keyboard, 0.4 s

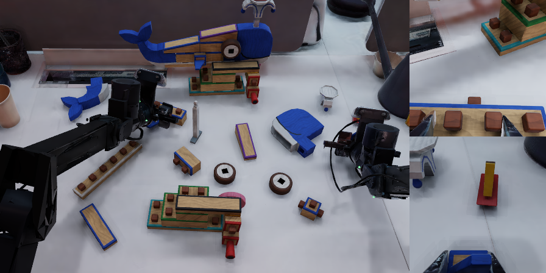R 387 688 574, 17 49 86, 98 0 -19, 31. L -111 662 657, 33 51 80, 93 -1 -38, 54. Camera 707, 1 77 64, 100 -1 0

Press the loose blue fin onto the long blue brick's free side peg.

R> x12 L> a2 f1 w1 x1
